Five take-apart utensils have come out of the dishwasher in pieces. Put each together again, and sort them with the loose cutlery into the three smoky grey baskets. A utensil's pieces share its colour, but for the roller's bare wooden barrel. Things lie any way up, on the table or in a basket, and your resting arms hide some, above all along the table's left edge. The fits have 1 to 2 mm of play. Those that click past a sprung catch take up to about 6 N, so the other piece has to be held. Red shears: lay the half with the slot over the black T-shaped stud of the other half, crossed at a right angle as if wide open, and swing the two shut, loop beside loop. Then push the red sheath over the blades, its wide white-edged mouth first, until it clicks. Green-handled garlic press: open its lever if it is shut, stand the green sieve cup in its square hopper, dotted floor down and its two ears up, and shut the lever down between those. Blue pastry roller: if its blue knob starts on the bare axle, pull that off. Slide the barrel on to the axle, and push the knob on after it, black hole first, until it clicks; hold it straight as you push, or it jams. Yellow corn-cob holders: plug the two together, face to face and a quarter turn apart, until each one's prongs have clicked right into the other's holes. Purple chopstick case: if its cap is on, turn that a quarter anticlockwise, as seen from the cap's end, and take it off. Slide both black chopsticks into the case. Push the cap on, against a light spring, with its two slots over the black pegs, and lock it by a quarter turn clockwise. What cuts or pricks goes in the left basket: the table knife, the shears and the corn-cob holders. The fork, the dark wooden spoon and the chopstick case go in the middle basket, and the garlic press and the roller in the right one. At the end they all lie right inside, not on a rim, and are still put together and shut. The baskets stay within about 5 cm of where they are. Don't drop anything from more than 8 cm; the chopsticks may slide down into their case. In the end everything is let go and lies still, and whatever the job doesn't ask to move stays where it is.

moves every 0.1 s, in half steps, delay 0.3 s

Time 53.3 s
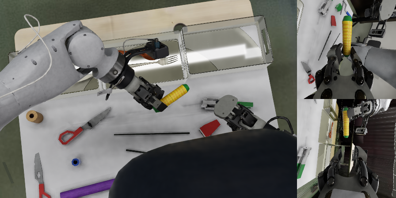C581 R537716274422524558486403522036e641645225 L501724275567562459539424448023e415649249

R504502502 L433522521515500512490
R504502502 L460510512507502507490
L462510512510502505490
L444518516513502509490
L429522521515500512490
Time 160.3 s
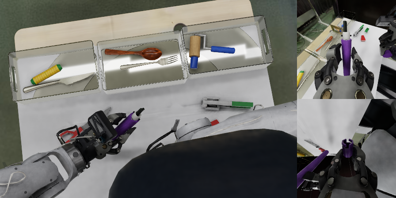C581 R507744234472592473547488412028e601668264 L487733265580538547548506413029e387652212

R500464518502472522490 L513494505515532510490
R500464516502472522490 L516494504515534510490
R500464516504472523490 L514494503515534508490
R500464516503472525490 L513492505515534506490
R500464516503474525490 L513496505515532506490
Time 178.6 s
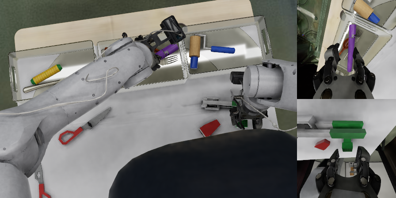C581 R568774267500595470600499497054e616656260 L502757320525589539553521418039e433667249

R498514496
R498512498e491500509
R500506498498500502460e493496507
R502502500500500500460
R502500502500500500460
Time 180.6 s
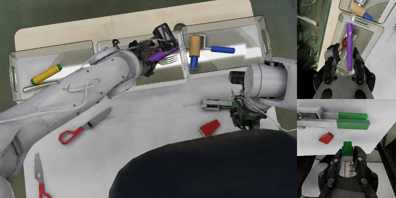C581 R561764266492595468600508500034e618652260 L498753313539582541548520414039e419666242

R439478502498490522490 L476492461505512487500
R435478503499490524490 L476490461505512487500
R431476505499490526490 L476488459508514485500
R437478501500492522490 L476492461505512487500
R436480501499492524490 L474492461505510487500
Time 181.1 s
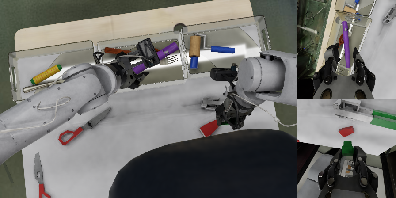C581 R547758268476591466596528508034e617651261 L493749306554574541541520411039e407664235

R432478501501490526490 L476488459508512485500
R438480499502492522490e490522501 L474492461505510487500
R436480499501492524490e490524499 L476492461505510487500e474500461
R430478498501492526490 L476488459508512485500e476500459
R438480499502492522490 L476490463508510485500
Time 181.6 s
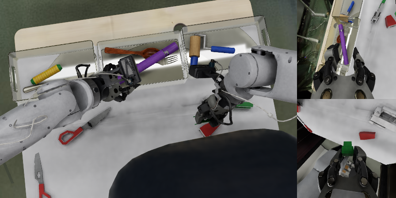C581 R529751268458583464585550516034e614653263 L486745296569561539534521408039e398661225

R436480501503494525490 L476490463508510485500
R432478501503494526490 L474490459508510485500
R438480499503494525490 L472496463505508487500
R436480501505494525490 L474494463507510487500
R432478501505494525490 L474490459510510485500
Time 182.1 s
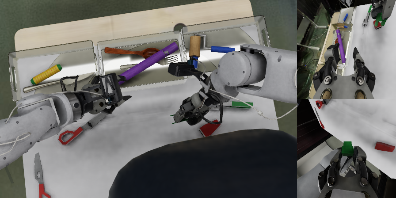C581 R514746268444574463572566523034e611657264 L482741288580548537529524407039e393660218

R436478499504494523490e478530500 L474494463507508487500
R436478499505496525490e478532498 L474496463505508487500
R430478498505496527490 L474490463508508485500
R436480499506496523490 L476494465507508489500
R442482500506496521490 L479498470507508491500
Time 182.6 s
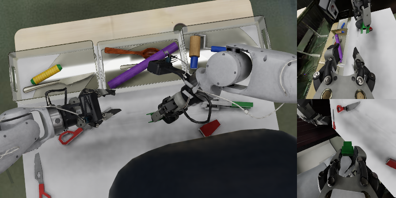C581 R498740269430562464554578530034e605662265 L476737279589533533524528407039e390659213

R452484499504498519490 L482496476505506490500
R458488499504498515490 L484498478503504492500
R466490500503498512490 L488498483503504494500
R474492499501498510490e488518495 L490502485502502496500
R480494500501500508490e491516493 L491502487502502496500
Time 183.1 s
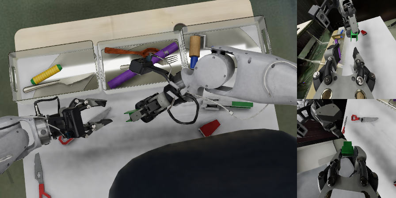C581 R484735269421550464538585536034e599667265 L471734272593520529522532408039e389659210

R480494498501500506490 L493502487
R482494498501500506490 L493502489502502496500
R482494500501500506490 L493500489
R484496500501500506490 L495502487500502498500
R484494500501500506490 L495500489500504496500
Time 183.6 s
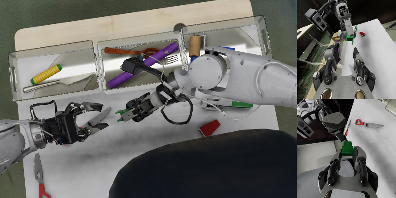C581 R479733270418545464532587538034e597669265 L469733270595516528522534408039e389659209

R488496499 L497502492
R492498499 L499504494
R496498500 L503502494
L503502494
L501502494
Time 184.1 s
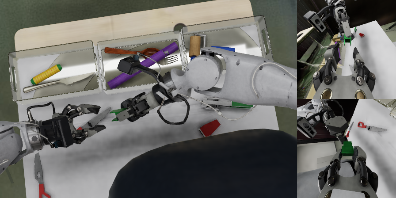C581 R477732270417543464529587539034e595670265 L468733269595514527521534408039e389659209

L500504496
L500504496
L500504496
L503502494
L503502494
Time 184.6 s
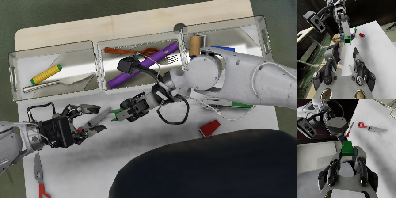C581 R477732270417543465529587539034e595670265 L468733269595514527521534408039e389659209

L500502496
L500502496
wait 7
L514502503
L523504507
L529502509
L523502509
L513498507
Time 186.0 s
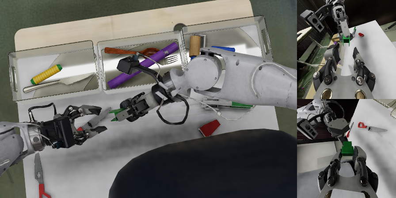C581 R477732270417543465529587539034e595670265 L471734268595515526520533408039e390660210

L510498505
L511500507
L517500508
L517500508
L513498507
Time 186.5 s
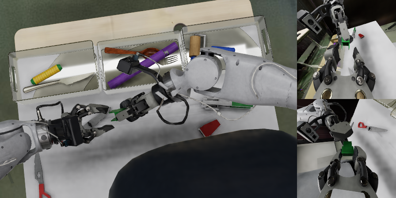C581 R477732270417543465529587539034e595670265 L475735269595515526520533408039e391661211

L508498505502500500460
L504498504502498500460
L504498502500500500474
L504498500500500498476
L502498500500500498476
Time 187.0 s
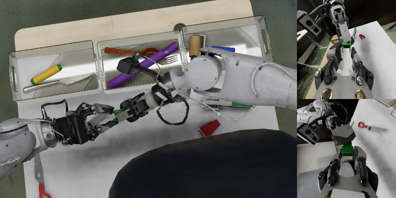C581 R477732269417543464529588539034e595670265 L476735270595515527521534408025e392662212

L502498500500500498476
hold
hold
hold
hold
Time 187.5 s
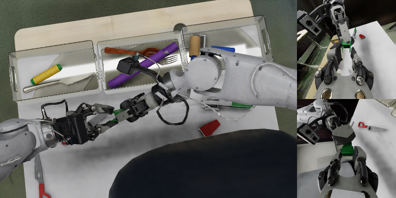C581 R477732269417543464529588539035e595670265 L476735270595514527521534408025e392662212

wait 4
R500500500500500500514
R500500500500500500512
R500500500500498500510
L498502502
R500502496 L496502502
R500502496 L496502502
R500502496 L498502502
R500502496 L498502502
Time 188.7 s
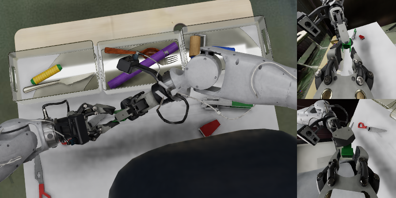C581 R477732270417543465529587539045e596670265 L477734270595514526521533408025e392662212

R500502496 L496502502
R523490507 L496502502
R547478515 L498502502
R553464532 L498502502
R548456537 L496502502
R531464530 L496502502
R520470524 L496508500497498514490
R514468522 L494516497493498523490
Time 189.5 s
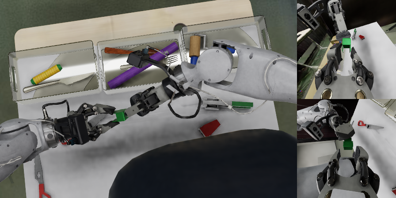C581 R486725275417543464529588539045e601666265 L477734270595514526521533408025e391661211

R513462528 L493514493491498529490
R513462528e512490497 L493518493490496533490
R513462526e512492497 L495516491490496533490
R512464523 L495516491488496535490
R512468521 L495516491488496535490
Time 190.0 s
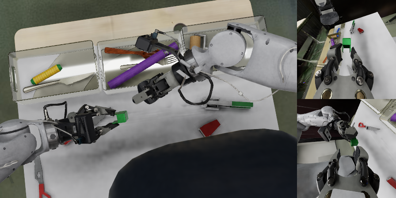C581 R489717280418543463529588539045e605662266 L476739269590535527516531406025e389657210

R512466523 L495514493490496533490
R512468523 L495516493490496533490
R512472523 L495516491488496535490
R510478519 L497516492488496535490
R508480515 L499514494490498533490
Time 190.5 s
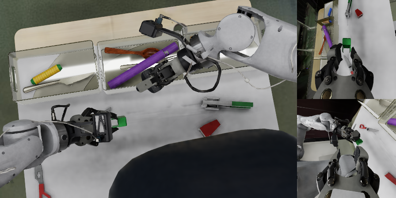C581 R492708286417543463528588539045e606659266 L474745266572565525511525404025e386653209

R508482515 L499514494490498533490e512516517
R508482515 L499514494490496533490e516522522
R507490511 L501516492490496533490
R504496504 L501518492490496533490
L501516494490496533490
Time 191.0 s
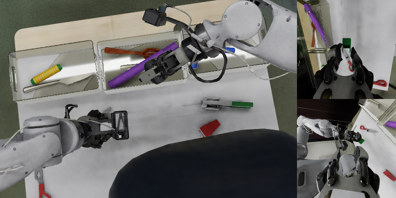C581 R493703289417543464528588539045e607657267 L472750263542589518508516402025e390655215

L499516492490496535490
L497518494492496535490
L497518494492496535490
L497520492490496535490
L499520494490496535490
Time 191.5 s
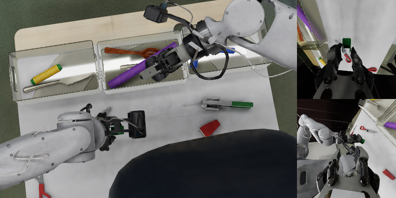C581 R494702290417543464529588539045e607656267 L471755261511599511508510401025e399662226

L495520493490494535490
L495520493492494535490
L495520493492494535490
L497522490490496535490e582498559
L495526491490496537490e595474575
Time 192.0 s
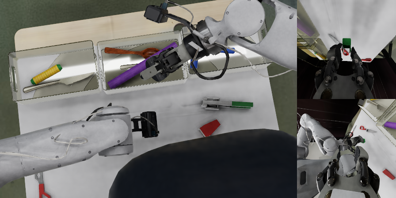C581 R494702290417543464529588539045e607656267 L470759259481598503510505401025e413667237

L488526503494498540490
L487540507497498528490
L491552505498498518490e567510513
L492548499499498510490e547504509
L493534505
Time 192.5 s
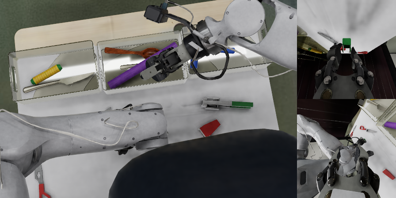C581 R494702290417543464529588539045e607656267 L470766256454589494514500401025e433668248

L491516507502500502516
L494504501500500500516
L496502500500500500513e504494504
L496500502e504494504
L495498506
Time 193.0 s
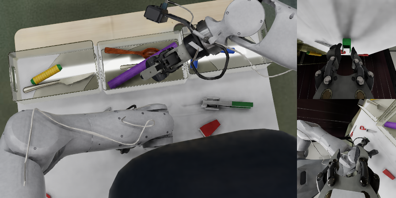C581 R494702290417543464529588539045e607656267 L469774256451587493514500401038e442669250

L496498504
L496498504
L496500504
L496500504
L500480504
L502464504
L503460506
L501468506e511456525
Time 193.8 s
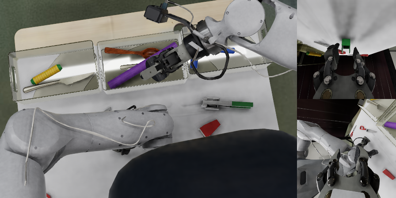C581 R494702290417543464529588539045e607656267 L470772255451587493514500401039e442666251

L501476506e519454528
L497478514
L497482506
L500484502e514470516
L500484504e520462518
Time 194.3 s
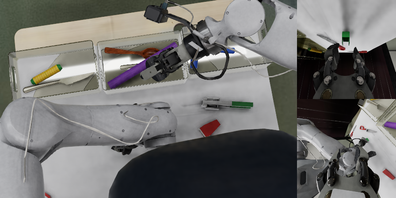C581 R494702290417543464529588539045e607656267 L471765256451587493514500401039e443659255

L497482512
L497486508
L498492502
L498496502e511484507
L498498504e511484507
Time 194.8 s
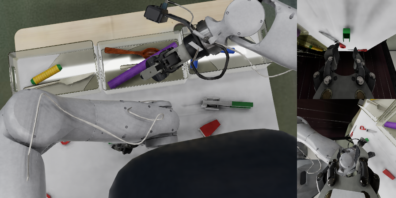C581 R494702290417543464529588539045e607656267 L471762256451587493514500401039e445654258

L495498508
L496498504
L496498504
L498498504
L498498502
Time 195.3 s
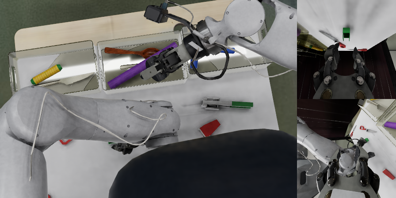C581 R494702290417543464529588539045e607656267 L472762256451587494513501401039e446651259

L496498504
L496498504
L498500502
L498500502
L496500502
L496500502
L496500502
L498496504506504497500
L498492504511510493500
L496488502513512491500
L496488504515512490500e499458512
L496490504513512491500e507460511
L493490505511512495500
L498494502504506498500
L496498502
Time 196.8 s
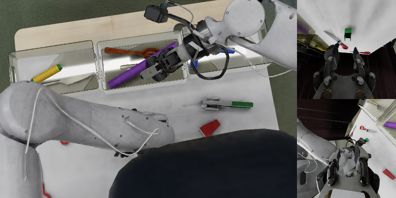C581 R494702290417543464529588539045e607656267 L472760256459591508505511401039e444647260

L498498504
L498498504
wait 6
Le477520491
Le458540483
L503504494e464538484
L505504492
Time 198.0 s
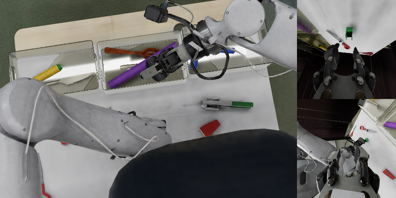C581 R494702290417543464529588539045e607656267 L471759257459590512502514401039e443646260

L504502496
hold
hold
hold
hold
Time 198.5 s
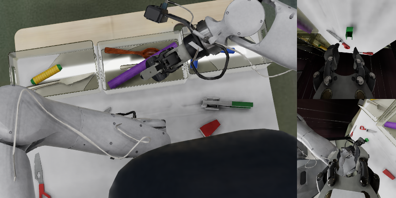C581 R494702290417543464529588539045e607656266 L471759257459591511503513401039e439650258

R516522498511496495511
R535544496519492490511
R545554495524492486507
R545556495526490485500
R535542494519492488500
R535542494519492488500
R543550495524488486500
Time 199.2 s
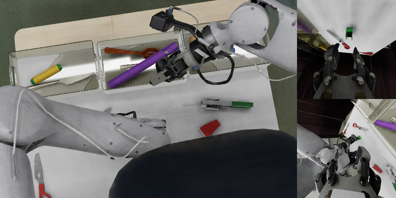C581 R503714289425558467534575556056e611655265 L471759257459591511502513401039e439650258

R535542494517490490500
R535542494517490490500e513508487
R541552492522488486500
R533544490515490488500
R535544490515488488500
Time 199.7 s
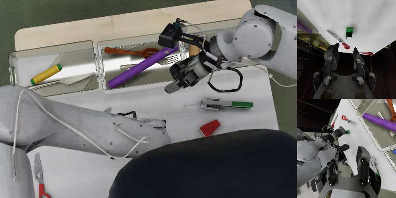C581 R512725288435572474535559573056e614654263 L471759257459591511502513401039e439650258

R541552492520486486500
R535544492515490488500
R536544488513488487500
R541554490518484484500
R535546490514486485500
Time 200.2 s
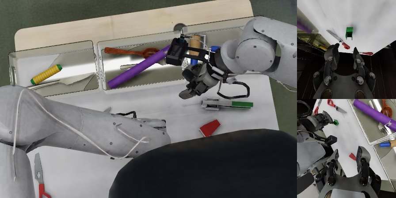C581 R521736287446582479533543584056e616655261 L471759257459591511502513401039e439650258

R534544488512486485500
R541552490516484484500
R534546488513486487500e505514490
R536546486512486485500e503516490
R540552488514484483500
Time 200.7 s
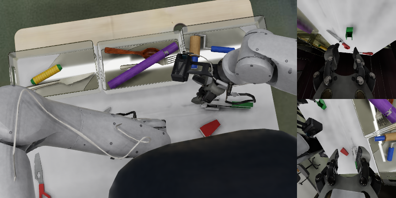C581 R532749286462592487525523594056e617656259 L471759257459591511502513401039e439650258

R533546490510486485500
R528538487507488487500
R525534493509488489500
R523532488505490490500
R517526490505492492500
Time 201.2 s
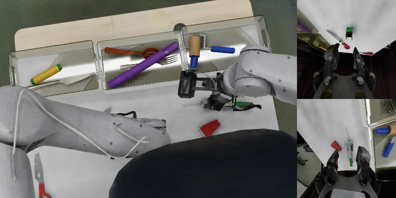C581 R540759285475597494516510598056e617658258 L471759257459591511502513401039e439650258

R513520493505494494500
R509516493502496496500
R507514493502496496500
R507514495502496496500
R507514493500496496500
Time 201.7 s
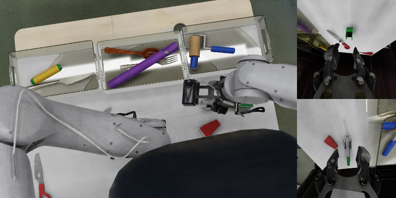C581 R545765284482598498510504599056e617659258 L471759257459591511502513401039e439650258

R509514495502496496500
R509514495502494496500
R505510492
R501506494
R498504496
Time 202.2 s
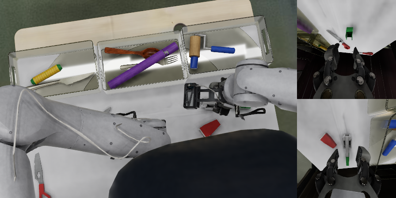C581 R547767284485599500507501600056e616660258 L471759257459591511502513401039e439650258

R498502496
R498502496
R498502496
R498502496
R498502496
R500502496
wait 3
R498520500
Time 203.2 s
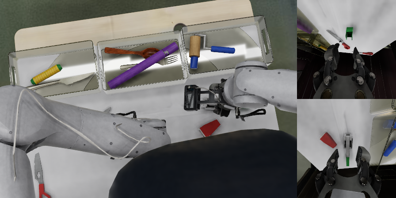C581 R547768283485599499506502600056e616660258 L471759257459591511502513401039e439650258

R498536500502502500500
R500536498
R498528498
R498524502
R498522502
R500518500
R500514500
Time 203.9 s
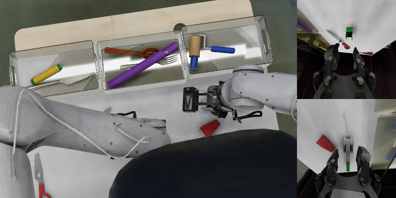C581 R546775283485599500507501600056e613663259 L471759257459591511502513401039e439650258

R500514500
R500514502
R498514502
R498510502
R500506500500500502460
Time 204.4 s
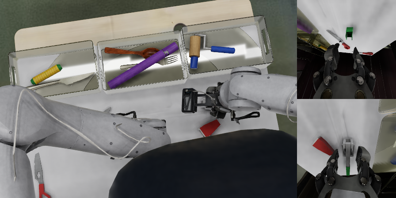C581 R546779283485599500507501600056e612665259 L471759257459591511502513401039e439650258

R500502500500500502460
R504500500500500500460
R504500500500500498464
R504500502500500498464
R502502502500502500464
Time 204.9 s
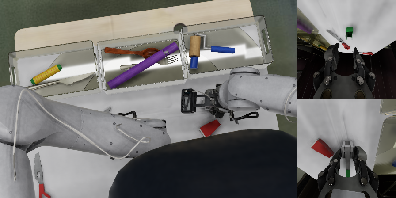C581 R546780283484599500507501600037e611666259 L471759257459591511502513401039e438650258

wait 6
R502470500 L468482497
R502440500 L439464491
R480440498 L428458492
R461456492 L434460493e462432502
R450466478 L436462493e468428501
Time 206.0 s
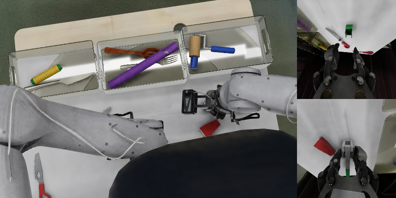C581 R546775281485599499507502600037e612665259 L465756256459591511502513401039e435646258

R463476488 L454472499
R459488486502500500490 L454474495
R450498478 L447468490
R433500465 L435462491e458440481
R454500475e478524500 L456474493e477452487
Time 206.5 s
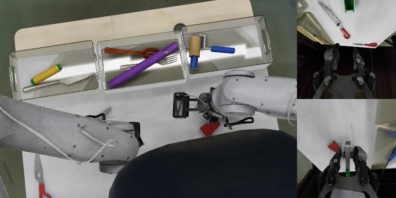C581 R539769279485599501509500600037e611664260 L452748254460591511502513401039e424633257

R452498475500500502490e476526499 L454472495
R443500470 L447466492
R434500463500500502490 L441464492
R434500463 L452470493
R433502465500502500490 L460476494
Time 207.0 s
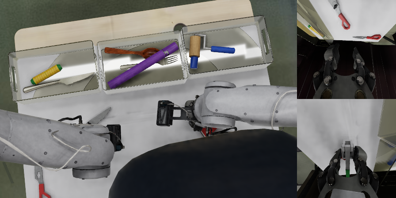C581 R524769270485599501510500600037e602670262 L437739252459591511502513401039e414622251

R433500467 L466480496
R433504465 L480488496
R433508465 L494496497
R443508468500500500490e453532489
R464526480e468532482
